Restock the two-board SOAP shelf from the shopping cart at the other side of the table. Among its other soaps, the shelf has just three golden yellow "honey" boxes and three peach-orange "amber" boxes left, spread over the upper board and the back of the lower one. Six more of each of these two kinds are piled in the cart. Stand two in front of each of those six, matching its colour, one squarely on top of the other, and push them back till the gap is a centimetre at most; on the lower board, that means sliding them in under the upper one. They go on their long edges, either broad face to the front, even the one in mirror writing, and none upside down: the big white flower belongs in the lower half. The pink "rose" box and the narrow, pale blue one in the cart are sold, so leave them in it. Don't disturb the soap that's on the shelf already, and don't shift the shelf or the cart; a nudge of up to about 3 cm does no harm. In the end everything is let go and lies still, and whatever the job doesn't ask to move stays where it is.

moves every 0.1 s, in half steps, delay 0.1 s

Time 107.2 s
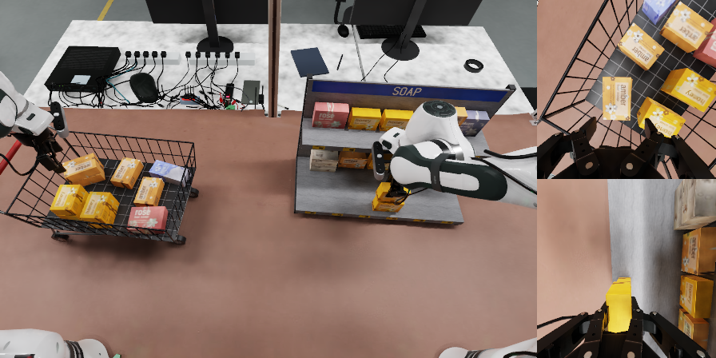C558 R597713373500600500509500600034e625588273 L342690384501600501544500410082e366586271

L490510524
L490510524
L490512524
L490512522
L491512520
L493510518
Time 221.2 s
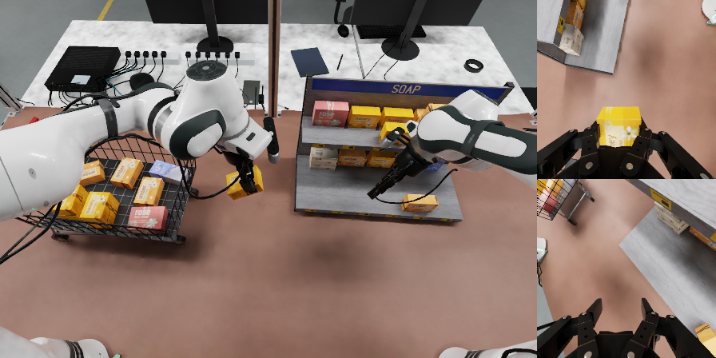C558 R576694362454588486561543566068e630586265 L489673356519598498508497400058e389589276

R418442517478522522500 L514484498516538487490
R430452517481518520500 L512486498512530490490
R424448520479518520500 L510486498514532489490
R416444521476520523500 L512484498518538489490
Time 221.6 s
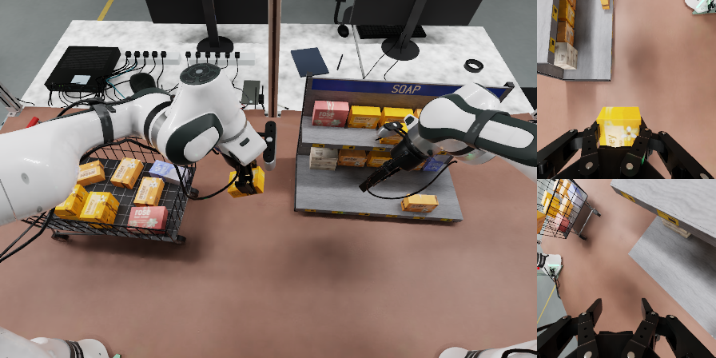C558 R569687362447583485565552556068e630586265 L491672355522597500490502400058e388588274

R429456521479516520500 L512486500515530491490
R423452524477516520500 L512484498517532491490
R415448526474518523500 L514482498519536491490
R425458526477514520500 L512484500517528491490
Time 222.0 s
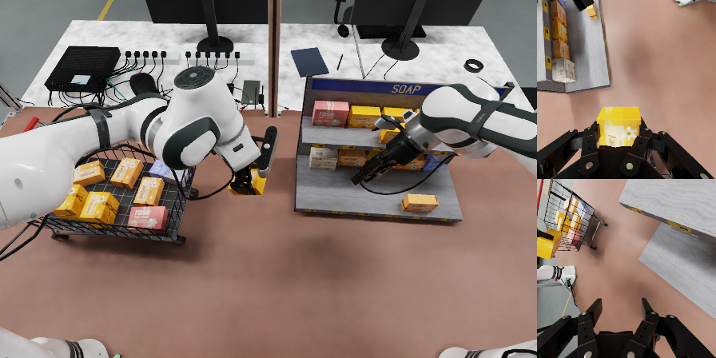C558 R561680362440578483566561545068e629586265 L492671354526597502473509404058e387587272

R422454528475516521500 L512484498519532491490
R414448530471518521500 L512482498521536490490
R426458528475512519500 L510484498517528493490
R422452528475514521500 L510482498521530492490
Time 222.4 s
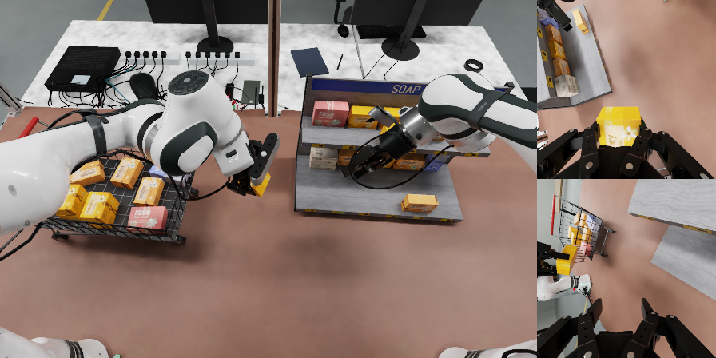C558 R553674363433572481565569532068e628586267 L493670353529596504457517411058e386586269

R414446530472516523500 L514480498523536492490
R428456527477512520500 L512482498519528492490
R425456526477512520500 L511482496521530492490
R419456527475514521500 L513480496523536492490
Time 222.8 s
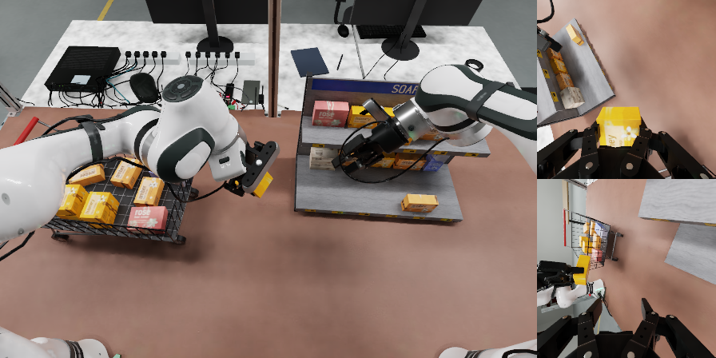C558 R545668364427565479563576519068e627587269 L494669353532594507444525421058e386586266

R409458525473514521500 L515478495526544489490
R402462522475514521500 L517478493526546489490
R400474518477512520500 L517478493528546489490
R398484519481512518500 L517478493529546491490
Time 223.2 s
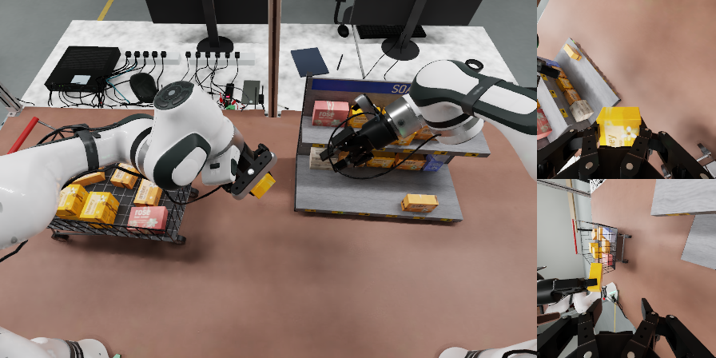C558 R536662364422558478559581506068e626588270 L495667352538592509429535439058e385585263

R402498518486510515500 L523486492529546491490
R406508519490508514500 L527492491529546491490
R427506521492504512500 L525492493521532492490
R437506522494504511500 L530504497517526493490
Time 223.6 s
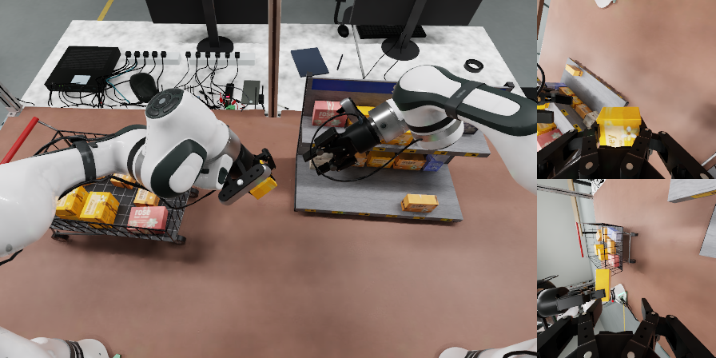C558 R525663362419555478556583499068e623588272 L497667351543590511418544463058e384585261

R445504524496504511500 L535510500515522493490
R448502526496504511500 L537514501513520492490
R454502525496504511500 L539516503509516492490
R458500524496502511500 L540518505507510493490
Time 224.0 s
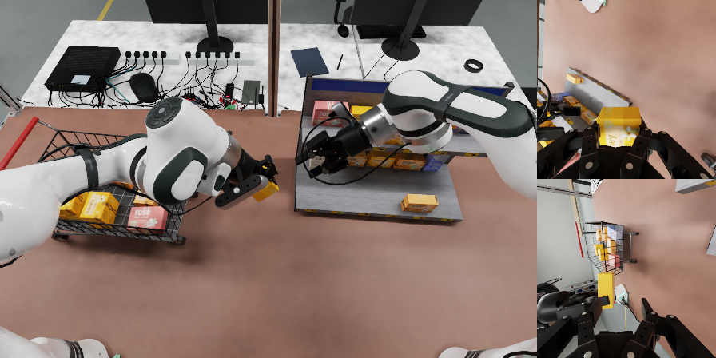C558 R521665361419554478556583498068e622589273 L498669350545588512415547475058e384585261

R460498526498502511500 L540516509505506493490
R462496527498502511500 L542516509503506493490
R464494527498504511500 L540512509503506493490
R466494526498504511500 L540512509503504493490
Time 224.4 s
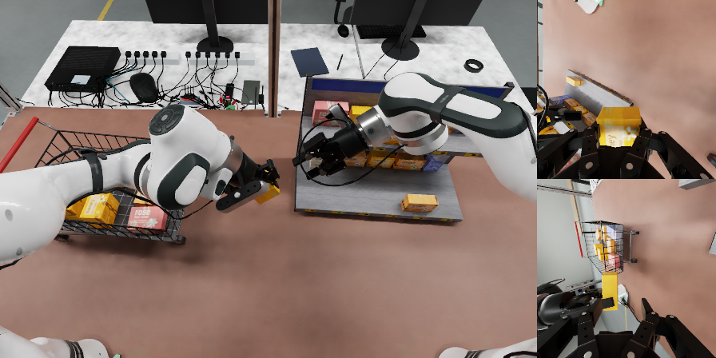C558 R519666361419554477556583497068e621589274 L499672350546588513415548478058e385585262

R468494526498504511500 L541512511501504494490
R468494526498502511500 L538508509
R470494526498502511500 L536504510
R470494524498502511500 L536500510
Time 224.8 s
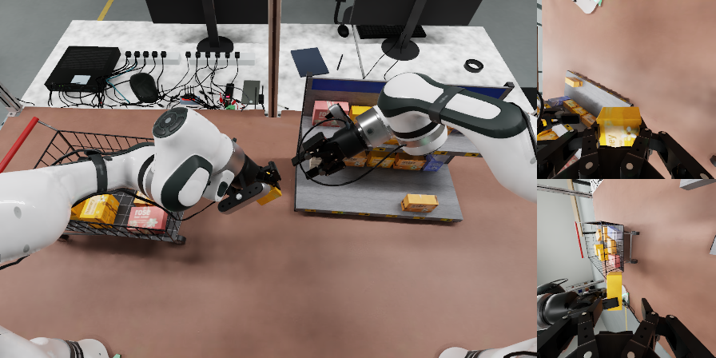C558 R519666361419554478556583497068e621589274 L500674350546588512415548479058e385585264

R470494524498502511500 L536496510503502495490
R470494524498502511500 L532496508
R470494526498502511500 L528494509
R470494526498502511500 L524494510
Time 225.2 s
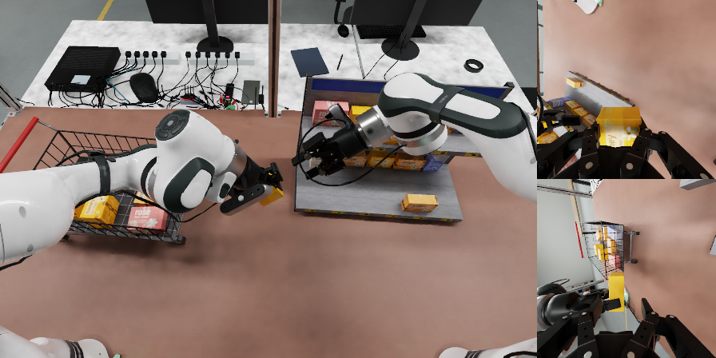C558 R519666361418553478555583497068e621589274 L502675350547587513415549480058e386585265

R474498523499502508500 L524494510
R477496520499502506500 L524494510
R481496520499500506500 L524494510
R483494517499500506500 L524494512
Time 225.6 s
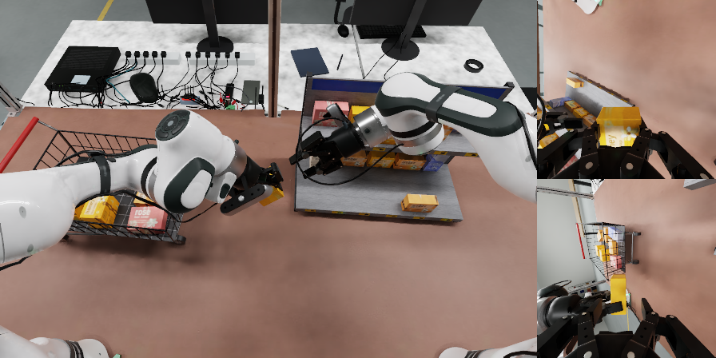C558 R517666362418552478554584496068e621590275 L502675350547587513415549480058e386585265

R483494517499500506500 L523494512
R483496517499500506500 L520496511
R483496517499500506500 L516496509
R484496515499500506500 L514496510
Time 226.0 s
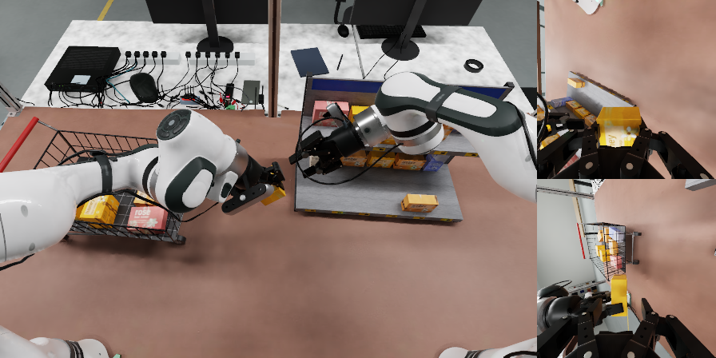C558 R517666362418552478554584496068e620590275 L503674350548587513415549480058e386586265

R484496515499500506500 L514496508
R484496515499500506500 L514496508
R484496515499500506500 L514498508
R484496515499500506500 L514498508
R486496515499500506500 L514498508
R490498512 L514498508
R495498507 L514498508
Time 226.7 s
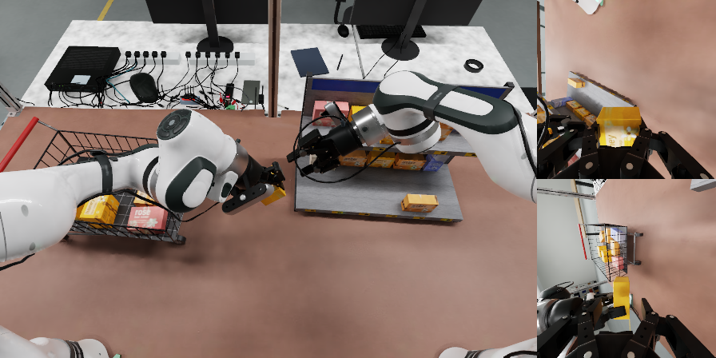C558 R515665363417551478553585496068e620590277 L503674350548587513415549480058e386586265

R501498504 L512498508
R502496502 L508498509
R502494502 L503500508
R502494500 L499500504
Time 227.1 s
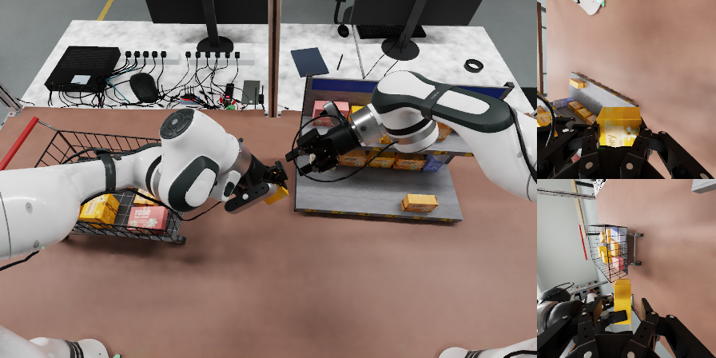C558 R515666364417551478553585495068e619591278 L505674350548587513416550481058e387586266

R502496500 L496500503
R502496500 L496498501
R502496500 L496498501
R502496500 L496498501
R502496500 L494498501
R502496500 L494498501
R504496499 L494498501
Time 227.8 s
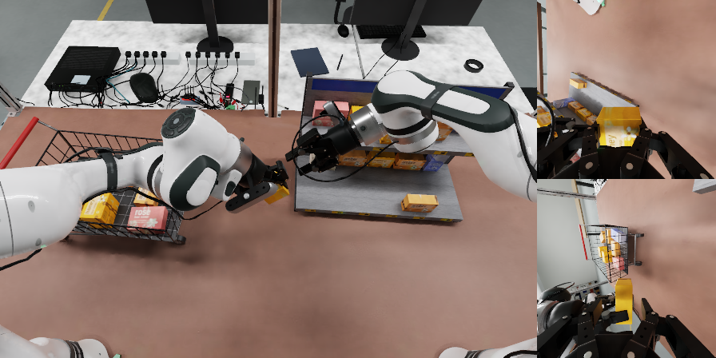C558 R515665364417550478553585496068e619591278 L505674351548587513416550481058e387586267

R504498499 L496498501
L496498501
R501498496 L496498501
R501498496
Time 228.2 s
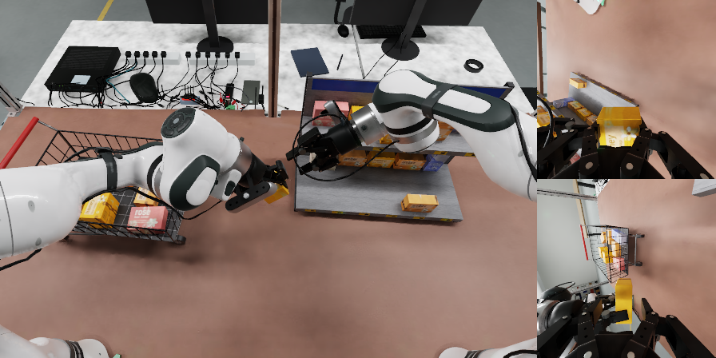C558 R515665365416550478552585496068e620591278 L505674351548587513415550481058e387586267

R501498496
R501498496
R501498496
R501498496
hold
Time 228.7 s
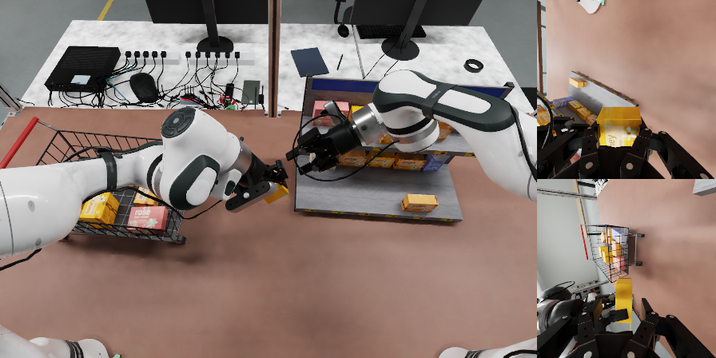C558 R515665364416550478552585496068e620591278 L505674351548587513416550480058e387586267

hold
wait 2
R491506496
R482512493
R459528485498502498500
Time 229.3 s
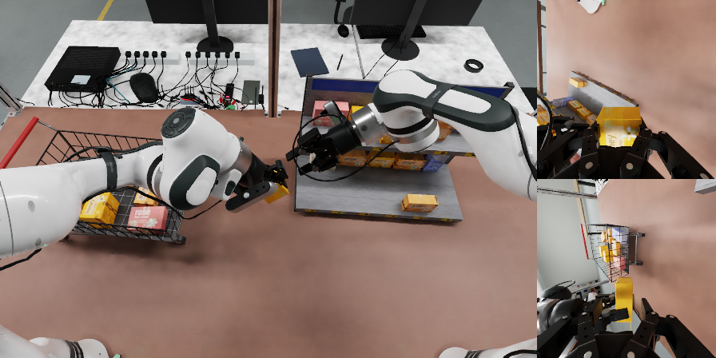C558 R515665364416550477552586496068e619591278 L505674351548587513416550480058e387586267

R438544483
R436548485
R443546488
R454538494
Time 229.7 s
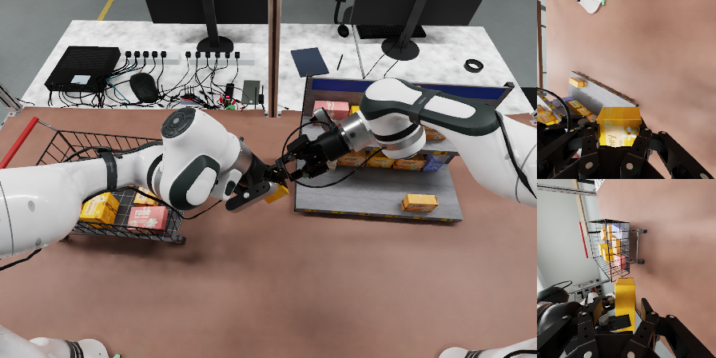C558 R507669361416549476551586495068e617592279 L505674351548587513416550480058e387586267

R465526500
R474520505
R479514508504504499460
R481512508504504499460
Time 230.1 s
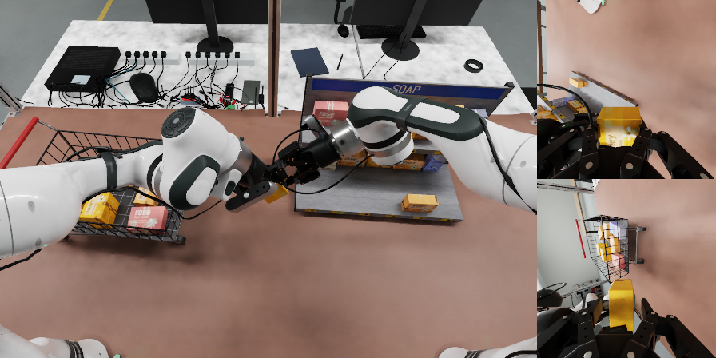C558 R503672359416549476552585494067e615593280 L505674351548587513416550480058e387586267

R487510508504502497460
R494508509504502497460
R493506507502502498465 L499502496
R493506507502502498466 L499502496
